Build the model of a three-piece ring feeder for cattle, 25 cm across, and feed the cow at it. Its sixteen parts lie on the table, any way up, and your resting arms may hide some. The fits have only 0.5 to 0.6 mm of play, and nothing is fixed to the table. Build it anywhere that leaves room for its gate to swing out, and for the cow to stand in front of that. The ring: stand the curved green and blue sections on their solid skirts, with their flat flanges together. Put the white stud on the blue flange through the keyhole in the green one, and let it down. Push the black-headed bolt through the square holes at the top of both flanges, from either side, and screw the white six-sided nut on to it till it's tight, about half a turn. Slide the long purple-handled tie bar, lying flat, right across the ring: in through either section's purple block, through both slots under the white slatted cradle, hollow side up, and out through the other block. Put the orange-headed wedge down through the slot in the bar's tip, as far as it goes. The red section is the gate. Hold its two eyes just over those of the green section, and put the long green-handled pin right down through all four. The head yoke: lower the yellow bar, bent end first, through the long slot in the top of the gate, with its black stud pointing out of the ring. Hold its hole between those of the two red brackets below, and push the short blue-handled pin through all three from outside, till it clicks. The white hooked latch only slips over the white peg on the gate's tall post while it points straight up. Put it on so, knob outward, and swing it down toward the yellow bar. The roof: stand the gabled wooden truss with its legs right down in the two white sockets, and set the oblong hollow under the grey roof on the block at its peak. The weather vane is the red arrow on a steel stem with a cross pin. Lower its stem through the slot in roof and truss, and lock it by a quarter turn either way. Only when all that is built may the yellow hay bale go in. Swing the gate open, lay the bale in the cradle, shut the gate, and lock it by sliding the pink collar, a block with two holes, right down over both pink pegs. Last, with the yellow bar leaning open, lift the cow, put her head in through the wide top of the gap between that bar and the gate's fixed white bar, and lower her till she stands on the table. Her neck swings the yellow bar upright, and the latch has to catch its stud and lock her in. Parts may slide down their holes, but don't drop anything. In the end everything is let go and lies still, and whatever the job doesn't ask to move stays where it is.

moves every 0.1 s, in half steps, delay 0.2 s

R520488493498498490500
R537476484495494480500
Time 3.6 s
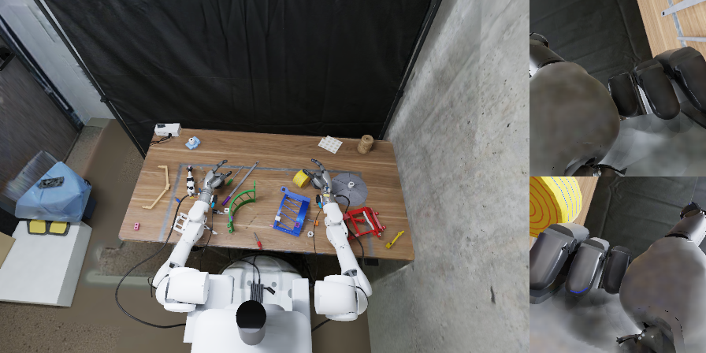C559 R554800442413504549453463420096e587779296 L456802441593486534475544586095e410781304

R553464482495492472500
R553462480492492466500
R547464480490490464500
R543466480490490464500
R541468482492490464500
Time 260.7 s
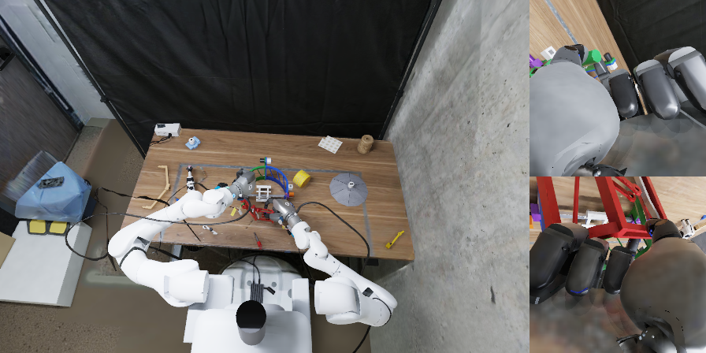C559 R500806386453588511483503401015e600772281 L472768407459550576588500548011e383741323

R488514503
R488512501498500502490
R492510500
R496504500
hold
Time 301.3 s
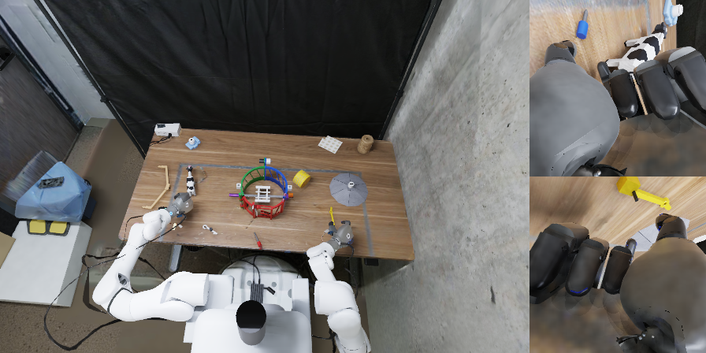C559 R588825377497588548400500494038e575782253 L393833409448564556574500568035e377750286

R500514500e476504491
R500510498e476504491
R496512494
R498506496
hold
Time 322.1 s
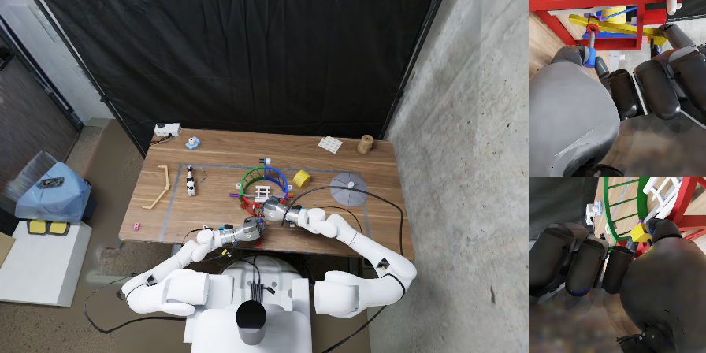C559 R505804394492549587597524495016e613750302 L495826381531542586588453491010e390768291

L512504503
L510500500
L506500500
hold
hold
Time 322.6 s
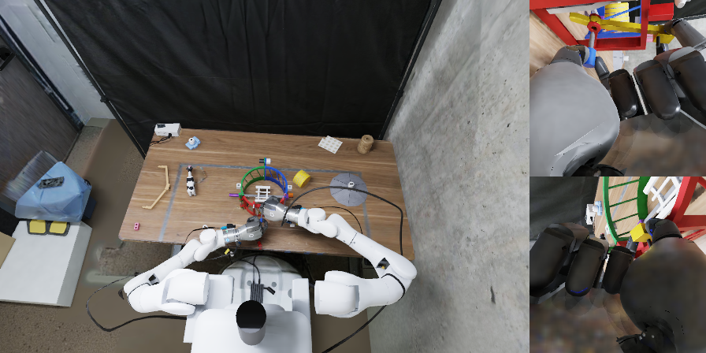C559 R505804394492549587597524495016e614750302 L496826382529542586589456492010e391769292

hold
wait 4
L500502504500498510493
L500502510501498518493
L503494514503500512493
L501492516
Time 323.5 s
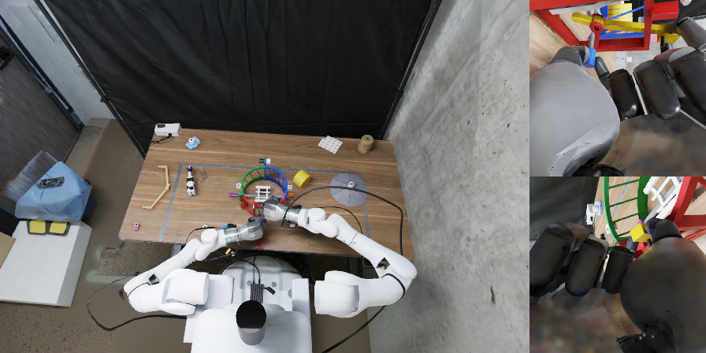C559 R505804394492549587597524495016e614750302 L497827383525544586592461493010e391769292

L501498516
L501500514
L500500508
L500500504
hold
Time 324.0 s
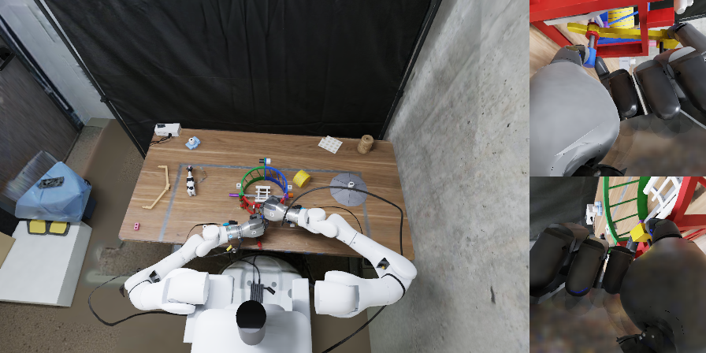C559 R505804394492549587597524495016e614750302 L497826386525544586593463492010e391769294

hold
L498498504
L498494506
L496496504
L494496504
L494500504
L492502506
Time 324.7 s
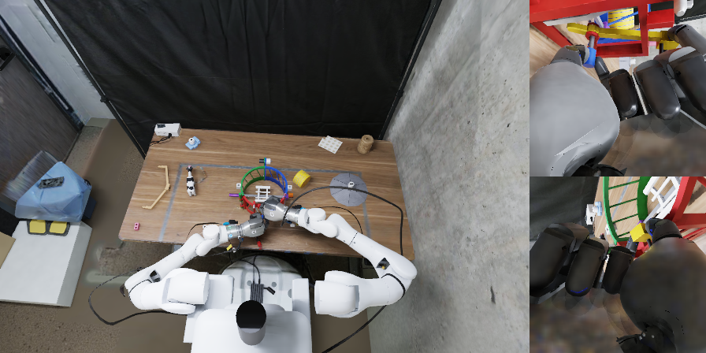C559 R505804394492549587597524495016e614750302 L497826386525544586593463493010e391769295

L494504506
L496506506
L498506506
L498506504
L500504504
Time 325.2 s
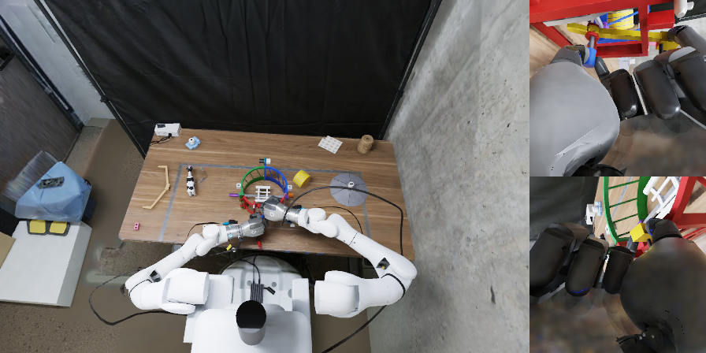C559 R505804394492549587597524495016e614750302 L497827387525544586592463492010e391769295

L502502504
L502500504
L502496504
L500494500
L500492500
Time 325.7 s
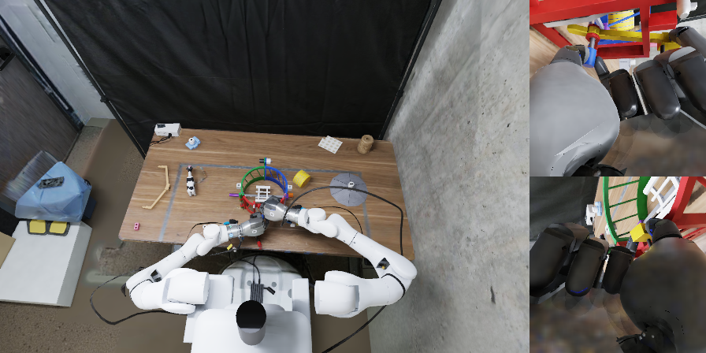C559 R505804394492549587597524495016e614750302 L498827387524544586593463493010e392769295

L498492500
L496492502
L496496502
L498500502
hold
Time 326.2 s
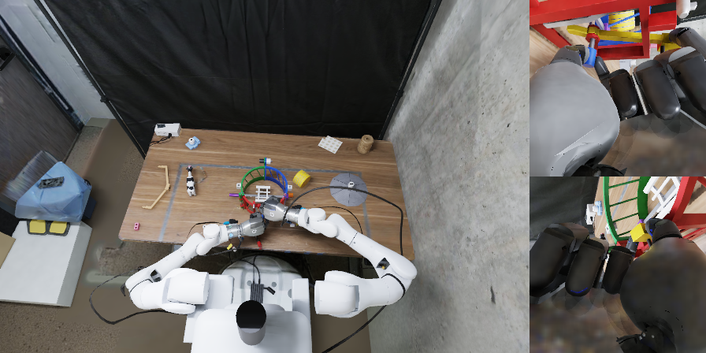C559 R505804394492549587597524496016e614750302 L498827387524544586593463493010e391769295

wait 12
L498498506
L498498510
L499498516500498498493
L499498518
L499498518
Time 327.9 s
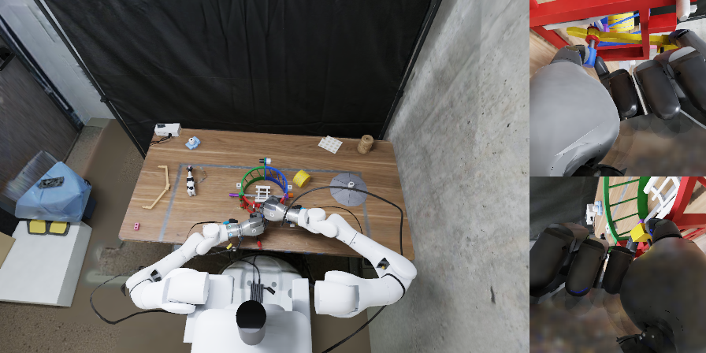C559 R505804394492549587597524495016e614750302 L498827388525544586592462493010e392770296

L499498520
L497498516
R496500496 L495498514
R496500494 L495498512
R496500494 L495498512
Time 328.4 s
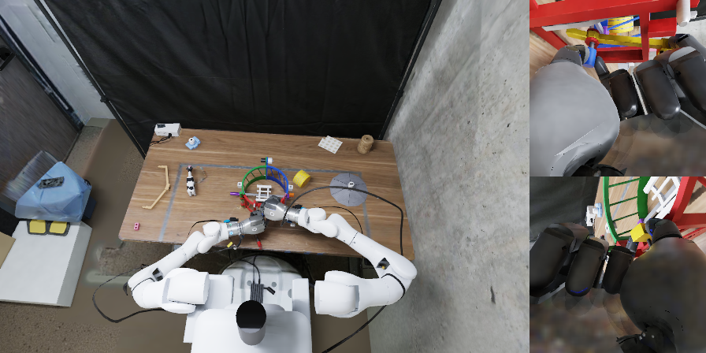C559 R506804395493549587597524495016e614750303 L498827390525544586592462492010e393770297

R494500494 L494498510
R494500494 L492498510
R494500494 L492498510
R496500494 L494498510
R496500494 L494498510
R496500496 L492498510
R496500496 L492498510
R496500496 L494498510
R496500496 L494498510
R496500496 L494494508
R496500496 L494490506
R496500496 L492492506
L490494508
L490496510
L490498510
L492500510
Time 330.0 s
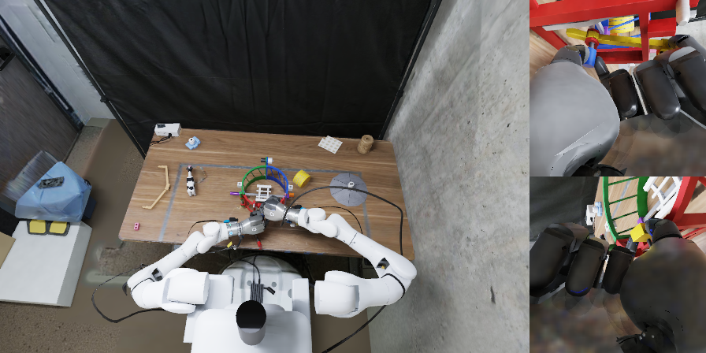C559 R505804394492549587597524495016e613750303 L498827389525544586592462493010e392770297

L495502512
L497502512
L498502510
L500500510
L500498510
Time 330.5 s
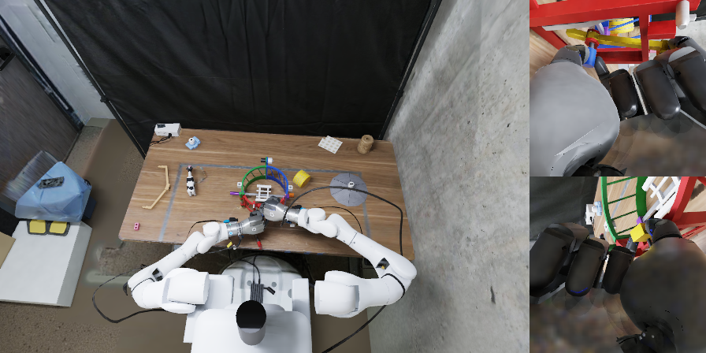C559 R505804394492549587597524495016e613750303 L498827390525544586592462492010e393770297

L500496508
L500494508
L500492508
L498490508
L496490508
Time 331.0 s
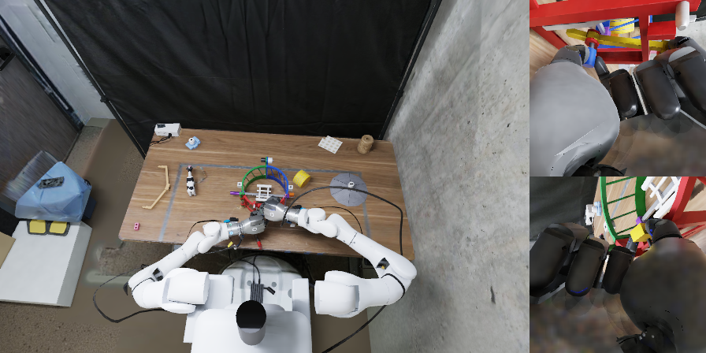C559 R505804394492549587597523495016e613750303 L498827390525544586592462493010e393770297

L494488510
L494492510
L494496510
L496496510
L496496510
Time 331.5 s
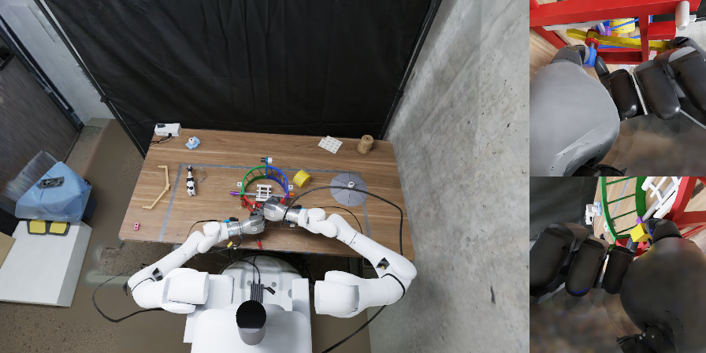C559 R505804394492549587597524495016e613750303 L498827390525545586592462493010e393770297

L496496510
L496496510
L496496510
L496496510
L496496510
L496496510
L496496510
L496496510
L496496510
L496496510
L496496510
L497496516
L497496520
L497496520
L495494516
L493494514
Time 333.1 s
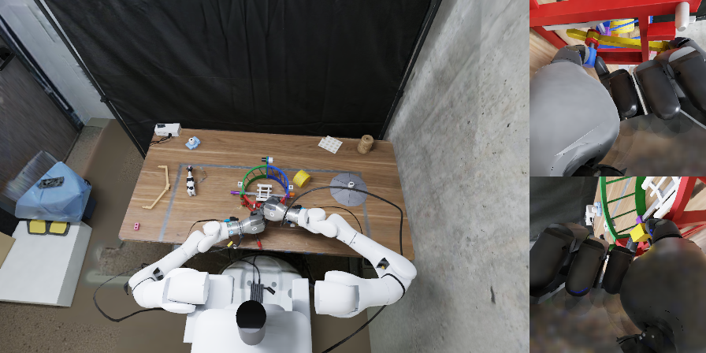C559 R505804394493549587597523495016e613750303 L498827391526544586592462492010e393770297

L493494514
L493494514
L493494514
L493494514
L493494514
L493494514
L493494514
L493494514
L493494514
L493494514
L492494506
L492494498
L492494490
L493496488
L496496490
R504500504 L497498488
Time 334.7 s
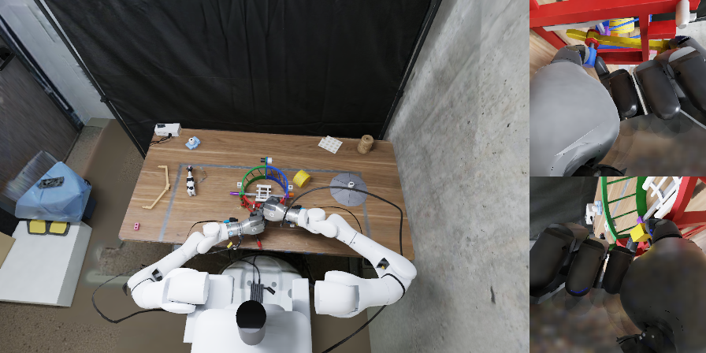C559 R504804394492549587597524496016e613750303 L497827389524544586592462493010e392770296

R504500504 L499498486
R506502506 L499500484
R506502506 L501500482
R508502506 L501502482
R506502506 L501502486
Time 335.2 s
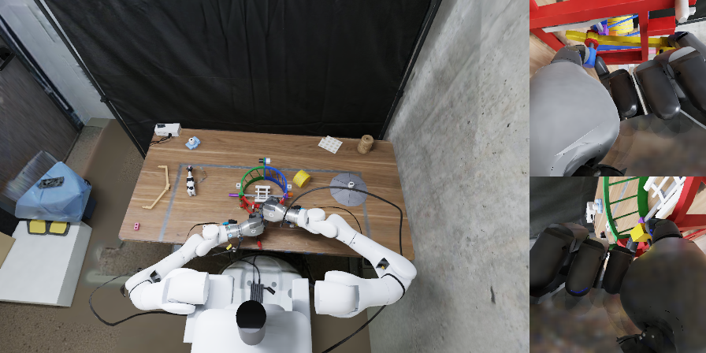C559 R504803393491549587597524496016e613750303 L497826387524543587592462494010e391769294

R506502504 L502502492
R504502504 L502502494
R504502504 L500502496
R504502504 L500502496
R504502502 L500502496
L500502496
hold
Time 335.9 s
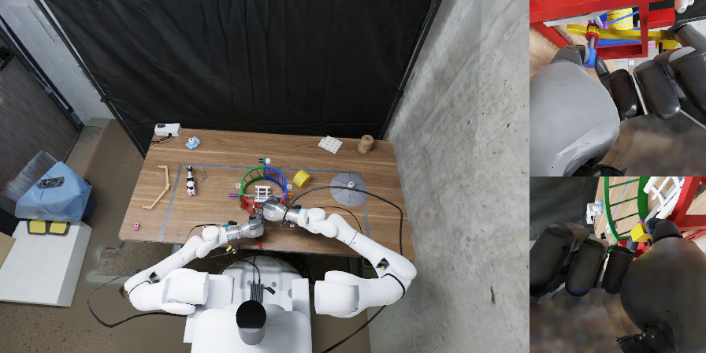C559 R505803394492549587597524496016e613750303 L497826386524543587592462493010e391769294

hold
hold
L498502496500502494493
L498502494499502486493
R496498498 L496504494499502484493
R496498496 L498502494499504484493
